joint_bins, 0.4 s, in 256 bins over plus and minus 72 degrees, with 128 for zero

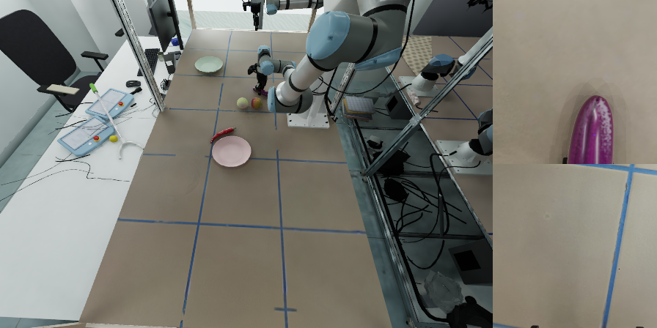R joints 83 -109 115 -92 136 0, 357 -740 215, -5 3 -100, 14 -99 -4, 88. L joints -15 -163 -56 -97 -100 -51, 305 -195 16, 0 0 -100, -49 -87 0, 35. Camera 378 1105 1001, 1 -56 -83, -100 -3 1

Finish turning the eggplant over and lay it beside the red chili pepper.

123 134 140 116 131 136 255 125 128 109 146 125 126 0
